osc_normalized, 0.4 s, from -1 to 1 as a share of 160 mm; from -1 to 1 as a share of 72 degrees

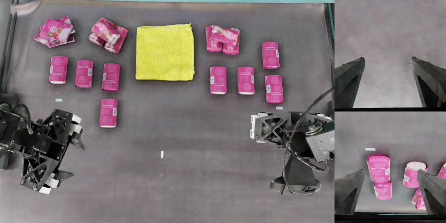R 19 -235 97, 41 -1 -91, 0 100 -1, 56. L -79 204 103, -7 -23 -97, 95 -31 0, 49. Camera -169 6 806, 28 1 -96, 2 -100 0

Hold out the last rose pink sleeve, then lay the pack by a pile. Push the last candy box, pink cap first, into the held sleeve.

[-0.108, 0.029, 0.031, 0.000, 0.000, 0.002, -0.82, 0.000, 0.000, 0.000, 0.000, 0.000, 0.000, -0.55]
